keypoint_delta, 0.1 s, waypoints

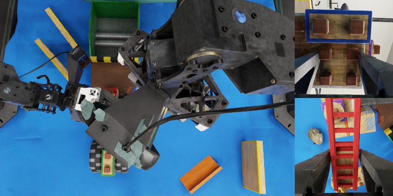R 34 369 88, -5 100 -1, -76 -4 65, 31. L -26 473 70, 99 3 -16, 3 -100 1, 45. Camera 681, 2 98 21, 100 -2 0

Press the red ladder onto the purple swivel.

R491512459487500511501500485 L506503503499512500501483500
